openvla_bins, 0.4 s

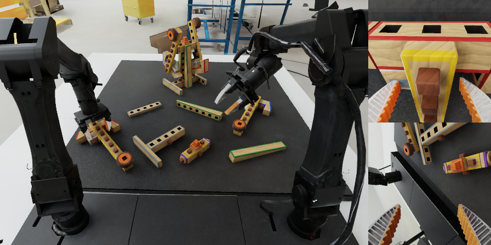R 128 -54 614, -72 67 18, 58 44 68, 63. L -323 31 750, 5 82 58, 74 -42 53, 63. Camera 557, 1 -77 -64

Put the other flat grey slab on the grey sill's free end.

128 128 128 128 128 128 178 131 90 114 136 153 144 178
